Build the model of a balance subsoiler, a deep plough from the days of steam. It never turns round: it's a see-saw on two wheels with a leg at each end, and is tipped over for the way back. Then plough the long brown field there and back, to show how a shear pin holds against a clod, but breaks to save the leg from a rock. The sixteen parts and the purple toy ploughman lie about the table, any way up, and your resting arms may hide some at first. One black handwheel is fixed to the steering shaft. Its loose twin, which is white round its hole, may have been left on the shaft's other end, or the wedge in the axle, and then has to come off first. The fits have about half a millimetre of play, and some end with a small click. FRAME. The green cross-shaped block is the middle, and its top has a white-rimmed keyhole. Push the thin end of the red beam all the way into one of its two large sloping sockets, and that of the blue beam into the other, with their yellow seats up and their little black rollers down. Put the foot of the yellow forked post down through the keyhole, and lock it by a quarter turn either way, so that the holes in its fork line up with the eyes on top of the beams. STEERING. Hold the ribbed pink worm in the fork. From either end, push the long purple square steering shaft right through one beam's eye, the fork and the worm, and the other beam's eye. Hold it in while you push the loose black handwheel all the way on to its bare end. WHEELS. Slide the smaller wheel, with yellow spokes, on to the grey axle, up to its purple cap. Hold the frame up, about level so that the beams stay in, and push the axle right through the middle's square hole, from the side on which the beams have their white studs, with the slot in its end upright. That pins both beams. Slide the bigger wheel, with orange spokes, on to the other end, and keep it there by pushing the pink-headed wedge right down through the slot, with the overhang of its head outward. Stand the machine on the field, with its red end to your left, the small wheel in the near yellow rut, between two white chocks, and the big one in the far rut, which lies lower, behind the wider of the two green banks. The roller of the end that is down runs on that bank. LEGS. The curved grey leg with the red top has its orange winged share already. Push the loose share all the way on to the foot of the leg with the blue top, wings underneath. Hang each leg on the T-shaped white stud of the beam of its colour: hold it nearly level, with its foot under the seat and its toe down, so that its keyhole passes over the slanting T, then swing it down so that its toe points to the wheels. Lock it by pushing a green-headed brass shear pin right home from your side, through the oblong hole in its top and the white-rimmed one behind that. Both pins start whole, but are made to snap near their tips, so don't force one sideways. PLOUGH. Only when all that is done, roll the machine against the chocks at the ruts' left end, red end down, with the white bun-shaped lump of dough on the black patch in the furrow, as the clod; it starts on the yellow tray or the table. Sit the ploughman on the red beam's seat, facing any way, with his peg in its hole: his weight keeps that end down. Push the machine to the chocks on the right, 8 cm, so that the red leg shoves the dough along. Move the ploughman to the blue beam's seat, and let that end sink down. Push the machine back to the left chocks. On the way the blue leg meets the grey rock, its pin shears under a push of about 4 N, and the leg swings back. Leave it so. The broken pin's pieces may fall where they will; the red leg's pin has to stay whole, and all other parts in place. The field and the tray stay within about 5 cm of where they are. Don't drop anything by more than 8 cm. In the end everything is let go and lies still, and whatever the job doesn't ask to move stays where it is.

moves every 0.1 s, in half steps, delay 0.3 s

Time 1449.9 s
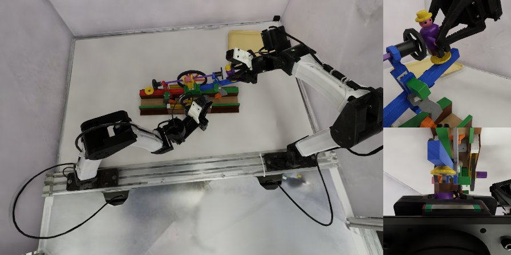C569 R532670370424563514488508401039 L518681345571495571571501429000

R500496498
R500496498
R500496498
R500496498
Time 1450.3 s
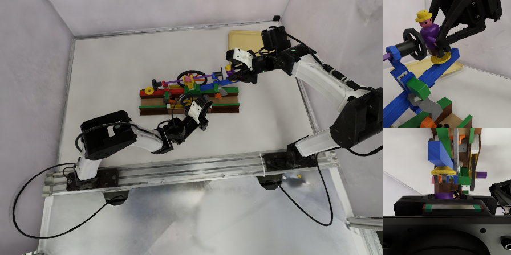C569 R532670370424563514489508401039 L518681345571495571571501429000

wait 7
R504498497
R506498497502500502500
R508502499
R508508499
R508514501
